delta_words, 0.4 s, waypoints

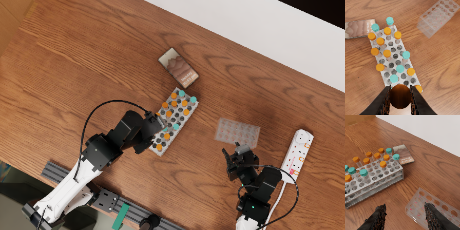R 187 1235 116, -39 42 82, 91 3 42, 39. L -63 1190 173, 54 78 33, 54 -2 -84, 20. Camera 1470, 0 98 18, 100 0 0

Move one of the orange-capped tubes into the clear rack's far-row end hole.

R left 40 near 10 tipaway 3 ccw 8 tipleft 1 close 1 L right 130 up 20 near 20 tipaway 3 cw 41 tipright 4 close 6
